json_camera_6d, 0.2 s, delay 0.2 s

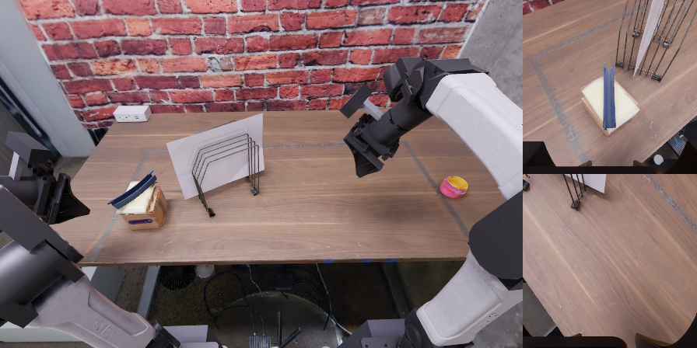R 253 -19 592, -34 41 85, 60 -60 52, 59. L -407 74 544, 43 2 90, 83 39 -40, 46. Camera 630, -1 -70 -72
{"right": {"position": [0.253, -0.019, 0.592], "rotation": [-0.725, -0.687, 0.040, 0.601, -0.603, 0.525], "gripper": 0.059}, "left": {"position": [-0.407, 0.074, 0.544], "rotation": [0.361, -0.921, -0.150, 0.830, 0.390, -0.400], "gripper": 0.046}}

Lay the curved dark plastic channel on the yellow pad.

{"done": true}
